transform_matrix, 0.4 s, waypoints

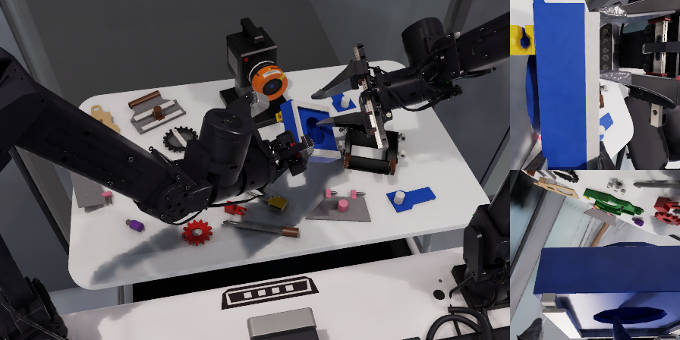R 289 -140 160, 14 94 -31, -90 0 -43, 40. L 220 -83 138, 49 -77 -41, -34 -60 72, 31. Camera -271 78 698, 64 -12 -76, -19 -98 0
right matrix: 0.401 -0.905 0.144 0.289 -0.340 -0.001 0.941 -0.140 -0.851 -0.426 -0.308 0.160; gripper: 0.040
left matrix: 0.802 -0.340 0.491 0.220 0.217 -0.600 -0.770 -0.083 0.556 0.724 -0.408 0.138; gripper: 0.031

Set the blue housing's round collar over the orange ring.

right matrix: 0.397 -0.904 0.157 0.296 -0.357 0.005 0.934 -0.123 -0.846 -0.426 -0.321 0.152; gripper: 0.039
left matrix: 0.802 -0.339 0.491 0.220 0.217 -0.601 -0.770 -0.083 0.556 0.724 -0.408 0.137; gripper: 0.019
